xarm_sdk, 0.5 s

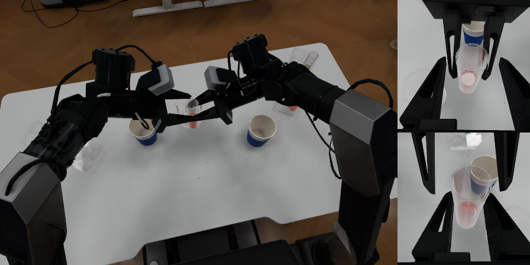R 376 -32 209, 2 91 -42, 100 -2 1, 28. L 373 -17 233, 2 -90 -43, -100 -2 1, 52. Camera 91 16 702, 42 -9 -90, -20 -98 0
right.set_servo_cartesian([375.7, -31.6, 209.2, 179.2, -65.0, 89.6])
right.set_gripper_position(256)
left.set_servo_cartesian([373.2, -17.1, 233.2, 179.3, -64.5, -88.0])
left.set_gripper_position(468)

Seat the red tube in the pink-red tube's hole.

right.set_servo_cartesian([375.2, -31.4, 209.4, 179.4, -65.0, 89.4])
right.set_gripper_position(0)
left.set_servo_cartesian([375.2, -22.0, 234.1, 181.2, -64.8, -89.8])
left.set_gripper_position(0)
